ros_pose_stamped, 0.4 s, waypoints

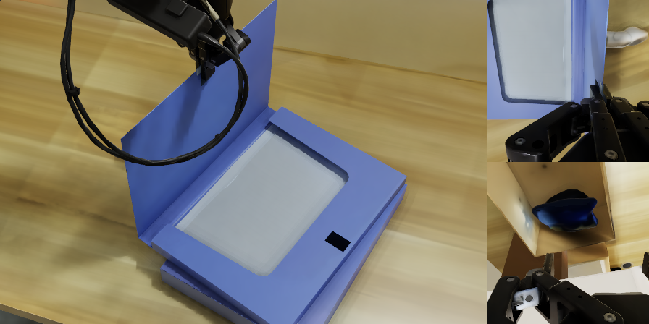R 347 -361 376, 45 2 -89, -1 100 1, 87. L 450 300 269, 0 0 -100, 7 100 0, 4. Camera -78 -110 954, 50 33 -80, 55 -83 0
right_pose: {position: {x: 0.3469, y: -0.3610, z: 0.3756}, orientation: {x: -0.005, y: 0.973, z: 0.007, w: 0.230}}
right_gripper: {position: 0.0874}
left_pose: {position: {x: 0.4503, y: 0.3001, z: 0.2687}, orientation: {x: 0.034, y: 0.999, z: 0.000, w: 0.000}}
left_gripper: {position: 0.0036}

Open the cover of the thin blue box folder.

left_pose: {position: {x: 0.4372, y: 0.2722, z: 0.2698}, orientation: {x: 0.008, y: 1.000, z: 0.000, w: 0.000}}
left_gripper: {position: 0.0002}
